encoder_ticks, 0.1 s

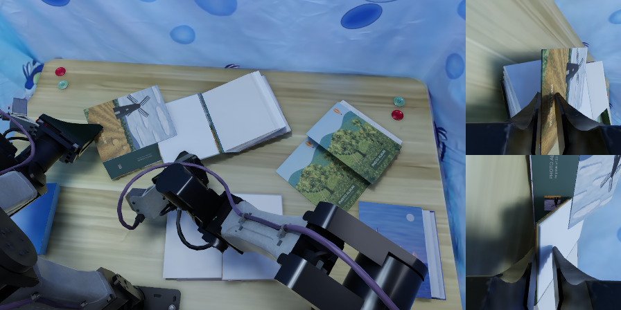R joints 61 111 54 23 14 -69, 300 155 46, 60 59 -55, 53 22 82, 17. L joints 44 100 40 22 56 -27, 350 360 70, 89 -29 -35, 13 -57 81, 15. Camera 56 0 719, 36 6 -93, 8 -100 -4
2738,3316,2661,2314,2203,1263,17,2548,3188,2498,2302,2681,1740,15

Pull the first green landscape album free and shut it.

2736,3317,2665,2300,2201,1259,0,2596,3209,2545,2178,2738,1851,0
